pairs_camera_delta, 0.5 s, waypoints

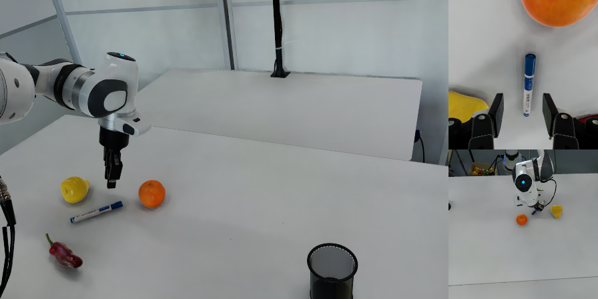R -315 84 1045, -21 87 43, 38 48 -79, 44. Camera 679, -13 -84 -53

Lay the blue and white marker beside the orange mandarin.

position x=-2 y=-23 z=-23 rotation rx=-1.7 ry=+1.8 rz=+0.1 grip=+1
